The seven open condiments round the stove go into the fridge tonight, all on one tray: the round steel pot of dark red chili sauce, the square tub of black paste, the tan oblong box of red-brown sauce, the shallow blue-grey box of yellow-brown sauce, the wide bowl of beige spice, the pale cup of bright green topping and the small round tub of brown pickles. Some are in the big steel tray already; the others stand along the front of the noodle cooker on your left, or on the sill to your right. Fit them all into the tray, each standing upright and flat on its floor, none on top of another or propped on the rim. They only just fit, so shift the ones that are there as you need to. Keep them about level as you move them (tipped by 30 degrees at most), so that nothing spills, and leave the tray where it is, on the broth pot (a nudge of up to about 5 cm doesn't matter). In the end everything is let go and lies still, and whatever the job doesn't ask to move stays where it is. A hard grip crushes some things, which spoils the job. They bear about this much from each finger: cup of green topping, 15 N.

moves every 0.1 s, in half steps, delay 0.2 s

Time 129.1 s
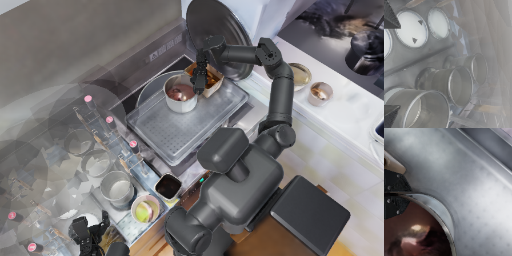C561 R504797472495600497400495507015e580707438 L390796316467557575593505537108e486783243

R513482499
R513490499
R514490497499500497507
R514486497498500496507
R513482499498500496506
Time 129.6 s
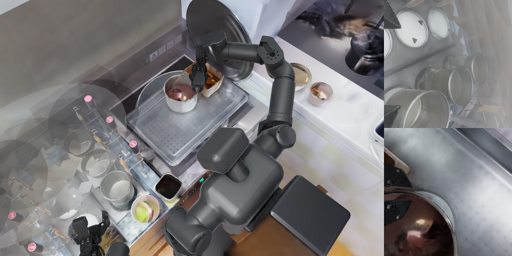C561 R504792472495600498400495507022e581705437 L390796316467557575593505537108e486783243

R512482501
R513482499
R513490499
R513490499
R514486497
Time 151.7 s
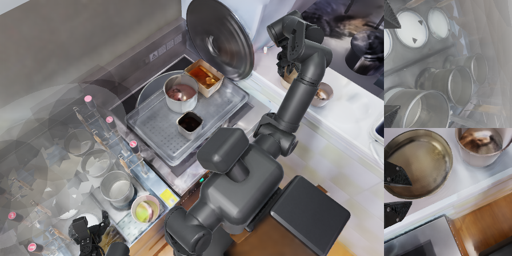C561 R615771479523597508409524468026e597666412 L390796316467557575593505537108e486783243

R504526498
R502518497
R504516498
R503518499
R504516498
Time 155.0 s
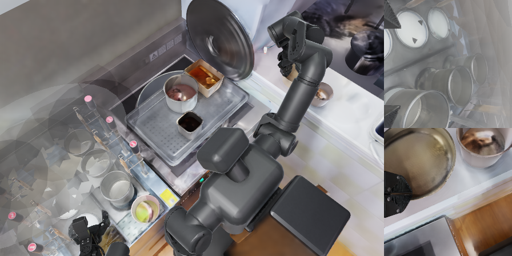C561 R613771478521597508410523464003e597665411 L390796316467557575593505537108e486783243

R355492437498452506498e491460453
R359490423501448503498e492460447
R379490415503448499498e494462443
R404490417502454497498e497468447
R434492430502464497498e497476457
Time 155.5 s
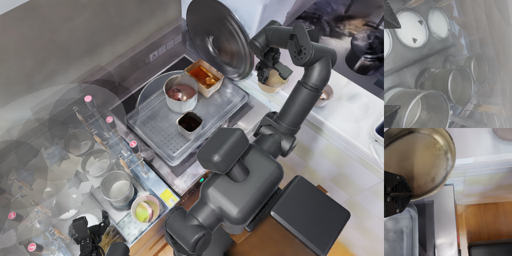C561 R580770462514598516431521430003e595658401 L390796316467557575593505537108e486783243

R462496456502478497498e500486471
R486498481501492498498e502494487
R496498495
hold
hold
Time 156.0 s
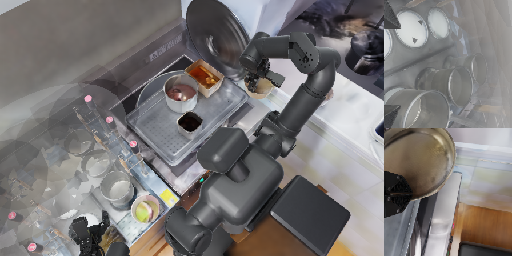C561 R571769453513597519445523420003e594654395 L390796316467557575593505537108e486783243

hold
R491508499501492498498e497502505
R469526503503472492498e481506521
R431554502503446488498e461512544
R394580487501426488498e444522562
R366596456494414494498e438530567
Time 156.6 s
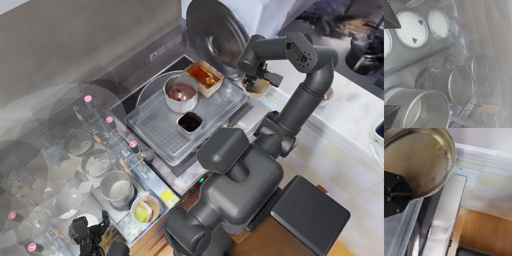C561 R565773455514596525463529412003e590655399 L390796316467557575593505537108e486783243

R355600425490412501498e438536567
R362592401487420506498e446540560
R390572398487436508498e456536548
R433546424491462506498e473526530
R476520464494486501498e488512514
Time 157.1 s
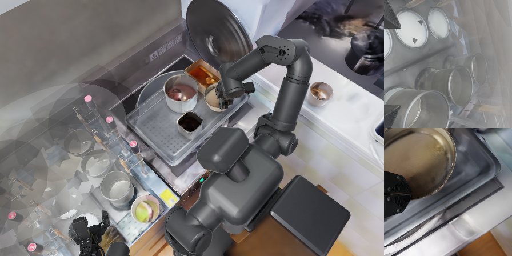C561 R531794439494597524530525408003e578661412 L390796316467557575593505537108e486783243

R495506489
hold
hold
hold
hold
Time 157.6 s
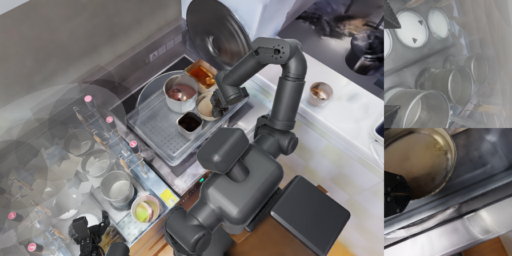C561 R528797435492597521536523410003e575664415 L390796316467557575593505537108e486783243

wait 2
R499512502
R499524502
R502528501
R503526499
R502524501
R503518499
R503512499
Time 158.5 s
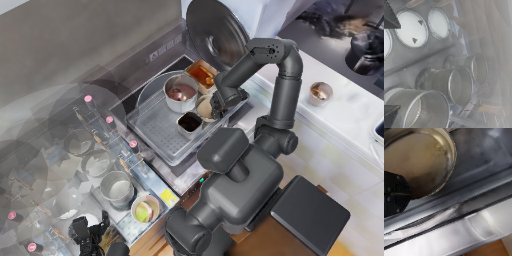C561 R528802435492597522536523410003e573667418 L390796316467557575593505537108e486783243

R501504498500500500518
R501498498500500500518
R503486495500500500521
R506476492500500500512
R505472489498500499507
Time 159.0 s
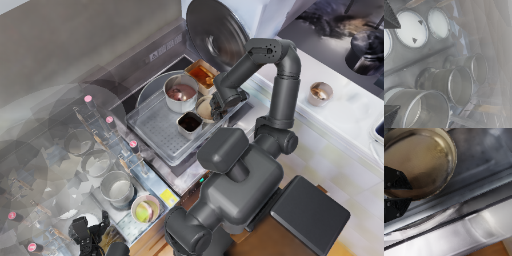C561 R527802435491597522536524410020e573667418 L390796316467557575593505537108e486783243

R504480491
R506480492
R508476488
R508472488
R506480492
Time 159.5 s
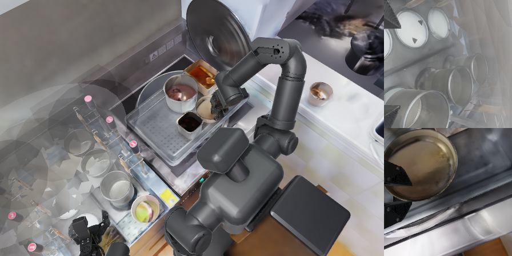C561 R528796434491597522536524410026e576664415 L390796316467557575593505537108e486783243

R504492493
R504500493
R506502492
R504502493
R506502494
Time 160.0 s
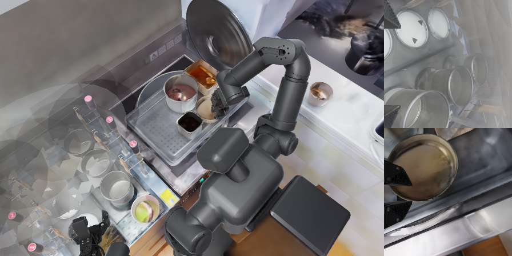C561 R528793434491597522536524410026e578662412 L390796316467557575593505537108e486783243

R505500496
R502500497
hold
hold
hold
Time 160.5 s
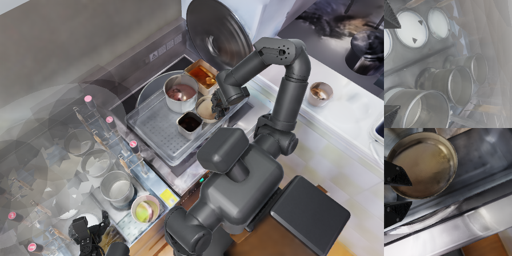C561 R528793433491597522536523410026e578662412 L390796316467557575593505537108e486783243

R508498510500504500500e506502502
R529492543502514497500e517500499
R562480587504528491500e530500498
R599466619505542489500e541500496
R637454633504556486500e555502493
R679444629503568485500e563506492
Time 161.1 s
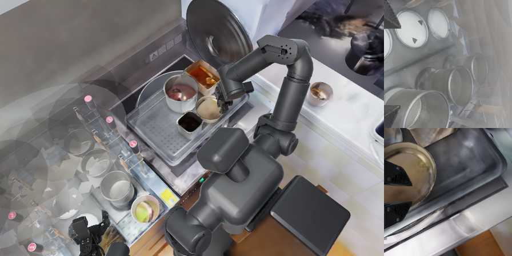C561 R541790447502597523521522405026e583662412 L390796316467557575593505537108e486783243

R711440609500576486500e568508488
R736440576496582488500e571512487
R745442536494588491500e572516486
R739446498492590494500e569520486
R718454465489588498500e567524487
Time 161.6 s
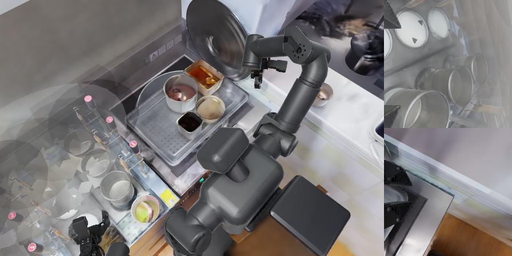C561 R596775469528596509458520411026e598665409 L390796316467557575593505537108e486783243

R689464444490582501500e559524487
R654472435492572502500e551524488
R619478437493560500500e543522490
R581486451496546502500e531518494
R544494470499526502500e518510495
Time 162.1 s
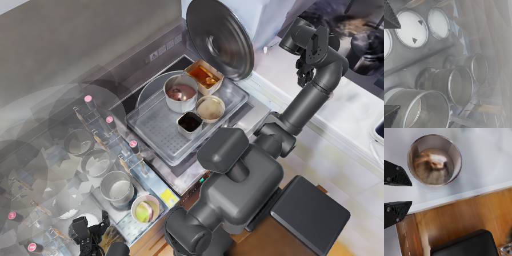C561 R640766455525595480411514457026e611669406 L390796316467557575593505537108e486783243

R518498488500510500500e508504498
hold
hold
hold
hold
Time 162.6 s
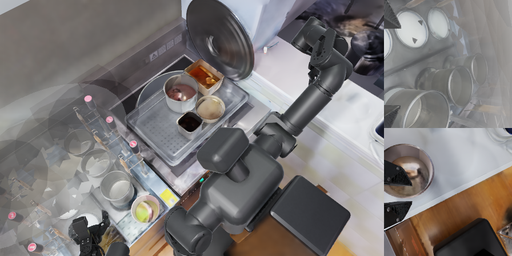C561 R646765451522595477407513467026e615671406 L390796316467557575593505537108e486783243

R502514501
R503526502
R503530502
R502528504e484502516
R503522502e477496516
R513518499
R510524499
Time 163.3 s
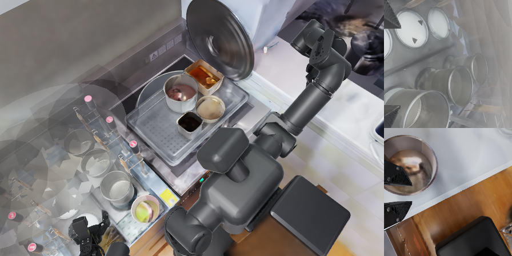C561 R646772452520595477406512467026e615674408 L390796316467557575593505537108e486783243

R506528502
R504526501
R504524501
R504522501e493506510
R503520502e491504511
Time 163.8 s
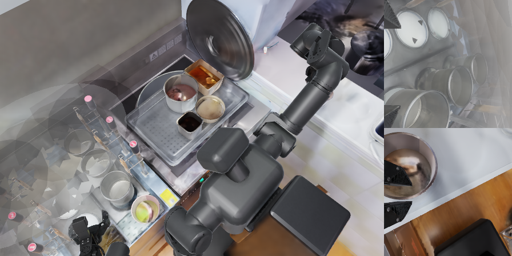C561 R647778452521595477406513467026e615676410 L390796316467557575593505537108e486783243

R508508498
R506504499498500499475
R503506499500500500475
R503506499500500500483
hold
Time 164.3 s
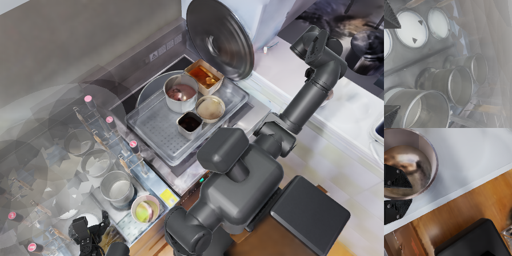C561 R648780452521595477406513467003e614676411 L390796316467557575593505537108e486783243

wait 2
R500490500
R500478500
R502474501
R506470502
R504468501
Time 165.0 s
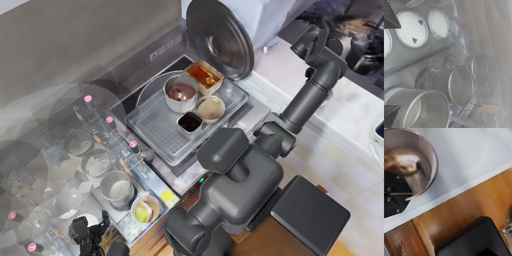C561 R647778452520595476406511467003e614676411 L390796316467557575593505537108e486783243

R505470503
R505480503
R503490502
R503492502
R503492502
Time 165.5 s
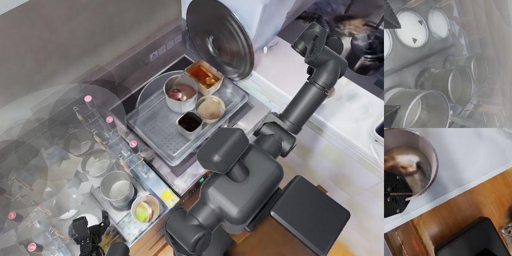C561 R647774452520595476406511468003e613673410 L390796316467557575593505537108e486783243

R505494503
R505494503
R503494502
R502496501
hold
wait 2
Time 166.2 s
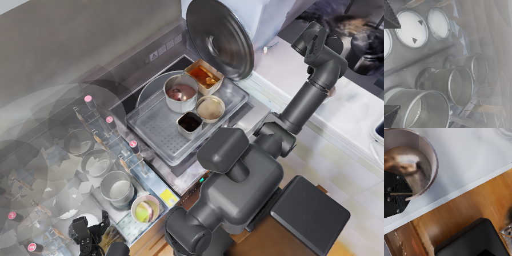C561 R648773452521595477406512467003e612672410 L390796316467557575593505537108e486783243

R491500503500494500498e498498499
R463500516499480502498e492490497
R422500530499460504498e484482494
R385500539501444506498e475474491
R358496540501430506498e470468487
R339492532501420506498e467466485
R329490518501414503498e465466481
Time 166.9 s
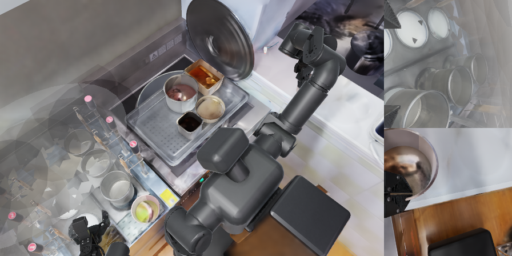C561 R627773460526596486425511434003e608668408 L390796316467557575593505537108e486783243

R333490502501414498498e465466481
R346490489502418497498e465470481
R370492478502428497498e472474481
R403496476501446496498e478480486
R443498481499468497498e487488491
